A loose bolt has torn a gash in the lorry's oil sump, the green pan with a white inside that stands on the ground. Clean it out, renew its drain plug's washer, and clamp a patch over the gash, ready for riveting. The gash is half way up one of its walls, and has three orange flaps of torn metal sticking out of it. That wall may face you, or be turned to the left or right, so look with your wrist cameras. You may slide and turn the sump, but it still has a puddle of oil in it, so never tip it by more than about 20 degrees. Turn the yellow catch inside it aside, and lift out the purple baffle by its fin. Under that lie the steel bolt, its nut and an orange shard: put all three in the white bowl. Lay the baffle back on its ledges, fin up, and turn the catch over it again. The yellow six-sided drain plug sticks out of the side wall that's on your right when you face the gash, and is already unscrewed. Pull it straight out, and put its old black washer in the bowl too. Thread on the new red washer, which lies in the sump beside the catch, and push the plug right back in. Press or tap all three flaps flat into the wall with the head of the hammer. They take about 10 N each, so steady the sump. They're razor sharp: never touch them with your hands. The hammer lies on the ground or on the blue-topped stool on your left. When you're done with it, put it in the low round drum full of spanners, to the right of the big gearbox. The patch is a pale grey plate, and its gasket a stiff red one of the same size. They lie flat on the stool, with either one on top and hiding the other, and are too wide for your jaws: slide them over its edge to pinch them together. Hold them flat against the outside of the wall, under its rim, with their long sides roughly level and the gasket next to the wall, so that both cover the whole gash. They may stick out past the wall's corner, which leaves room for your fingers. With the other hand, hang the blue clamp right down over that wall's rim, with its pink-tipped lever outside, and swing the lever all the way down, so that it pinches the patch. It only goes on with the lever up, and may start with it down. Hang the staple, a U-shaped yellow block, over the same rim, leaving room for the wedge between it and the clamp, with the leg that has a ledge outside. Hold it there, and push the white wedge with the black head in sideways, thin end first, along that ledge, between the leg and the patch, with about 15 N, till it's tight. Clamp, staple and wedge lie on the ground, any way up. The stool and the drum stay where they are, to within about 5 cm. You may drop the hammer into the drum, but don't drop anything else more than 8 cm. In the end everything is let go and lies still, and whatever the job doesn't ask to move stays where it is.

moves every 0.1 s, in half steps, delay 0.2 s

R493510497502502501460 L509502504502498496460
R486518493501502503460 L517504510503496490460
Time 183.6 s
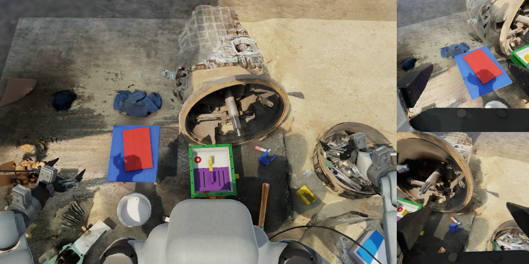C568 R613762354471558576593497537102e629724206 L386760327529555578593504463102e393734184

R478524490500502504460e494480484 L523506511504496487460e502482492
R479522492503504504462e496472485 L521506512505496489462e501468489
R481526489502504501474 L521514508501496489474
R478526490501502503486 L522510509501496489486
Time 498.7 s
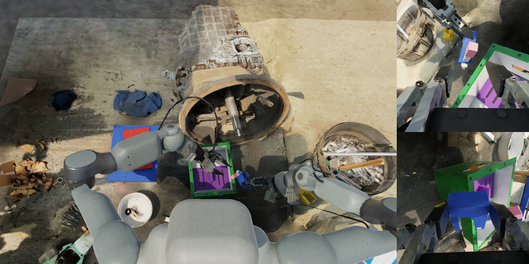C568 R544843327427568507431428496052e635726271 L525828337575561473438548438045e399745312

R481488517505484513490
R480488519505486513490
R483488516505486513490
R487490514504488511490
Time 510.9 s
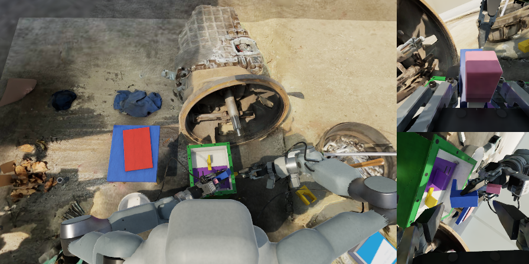C568 R534829334409541494468421447070e629728286 L526834337581518555548533419026e391776265

L511496487
L510496489
L506500492
L506500492
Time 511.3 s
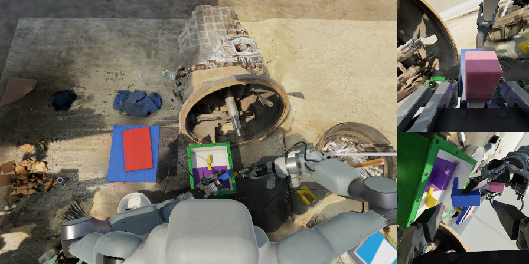C568 R534829334409541494468421447070e629728286 L527833336580519557549534420026e392777264

L506498492
L505498494
L504500495
L504500497
hold
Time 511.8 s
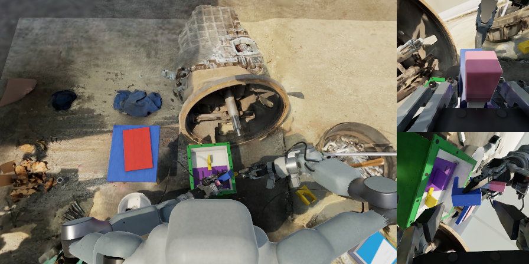C568 R534829334409541494468421447070e629728286 L528833336580519557549533420026e392777264

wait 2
R482508500
R468514502
R462514500
R480508499
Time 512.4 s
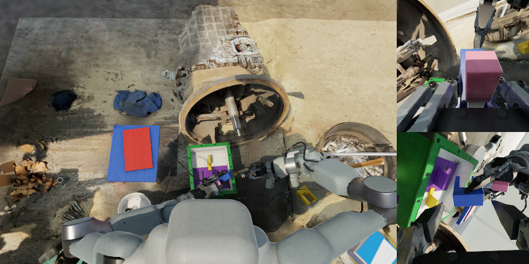C568 R531830334409542494467421447070e628729287 L528833336580519557549533420026e392777264

R485506499
R484508501
R480506499500498500500
R485506499
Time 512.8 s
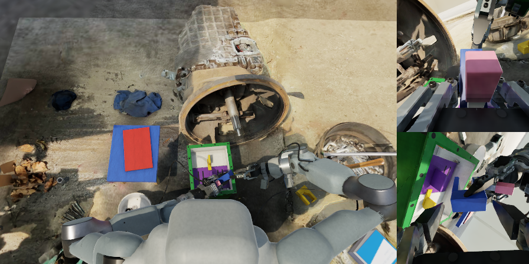C568 R527832334409541494468421447070e626731289 L528833336580519557549533420026e392777264

R487506500
R487508500
R486506502
R492504503
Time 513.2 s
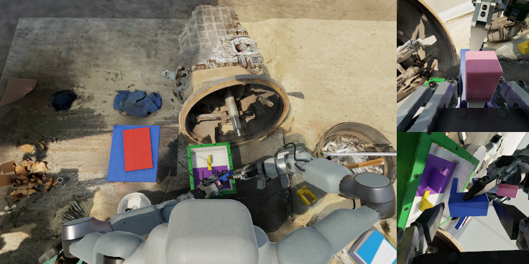C568 R524833334409542493468421447070e625732291 L528833336580519557549533420026e392777264

hold
hold
hold
hold
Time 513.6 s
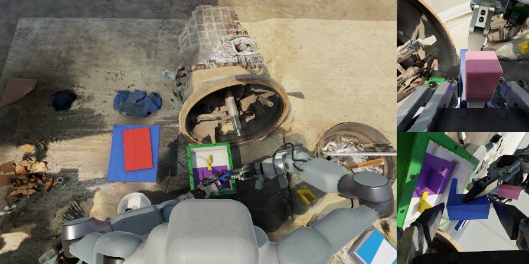C568 R523834334409542493468421447070e625733291 L528833336580519557549533420026e392777264

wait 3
R500500500502498501460
R500500500502498501460
R500500500500500500460
R500500500500500500460
R500500500500500500460
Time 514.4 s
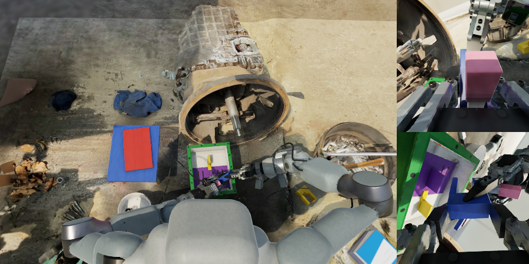C568 R523834334409541493469422446052e624733292 L528833336580519557549533420026e392777264

R500500500500500500460
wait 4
L500500500500500500526
L500500500500500500526
L500500500500500500522
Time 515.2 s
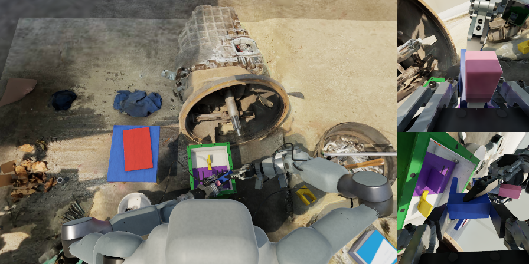C568 R523834334409541493468422447052e624733292 L528833335580519557549533420037e392777264

L498502499500500500507
hold
hold
hold
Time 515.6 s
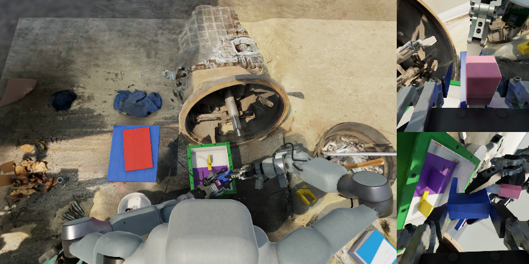C568 R523834334409541493468422447052e624733292 L528832335580519557549533419051e391777264

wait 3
L489498495
L479496488
L476494484
L477492482
L477490482
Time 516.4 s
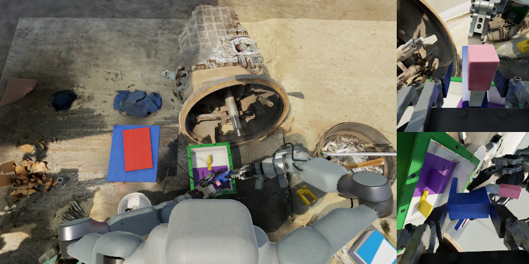C568 R523834334409541493468422447052e624733292 L524832333580519557549534420051e389774262

L477490482
L479490483498500499500
L478492485
L479490497495496502500
